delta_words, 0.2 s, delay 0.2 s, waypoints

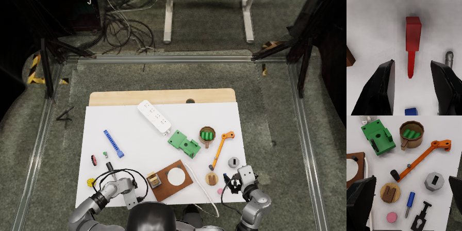R 237 986 165, -33 63 71, 92 5 38, 80. L -202 1142 126, -4 100 8, -95 -1 -32, 38. Camera 1196, -1 92 38, 100 1 0

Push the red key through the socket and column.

R right 0 L left 2 down 18 away 2 tipaway 0 close 1
